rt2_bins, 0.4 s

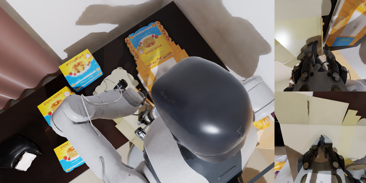R 170 74 13, 12 50 -85, 94 22 26, 0. L 261 5 73, 2 -32 -95, 17 -93 32, 18. Camera 110 139 1423, 14 -10 -99, -57 -82 0

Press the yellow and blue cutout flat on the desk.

0 128 128 128 128 128 128 255 128 131 136 128 128 128 216
